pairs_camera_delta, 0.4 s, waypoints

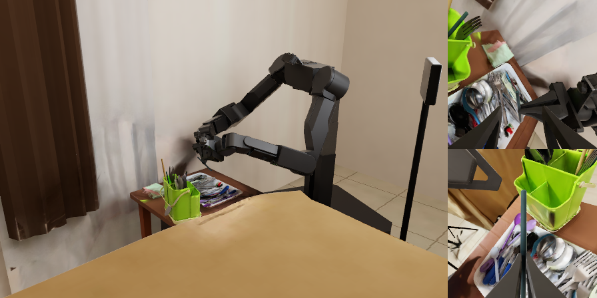R -92 57 1884, -2 81 -59, -94 19 29, 5. L -84 20 1796, -70 27 66, 5 -90 43, 46. Camera 868, 0 -94 -34

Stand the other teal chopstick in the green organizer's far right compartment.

R: position x=+0 y=+0 z=+0 rotation rx=-0.1 ry=+0.0 rz=+0.0 grip=-5 | L: position x=-22 y=+18 z=+22 rotation rx=+0.1 ry=+0.1 rz=-0.2 grip=+1
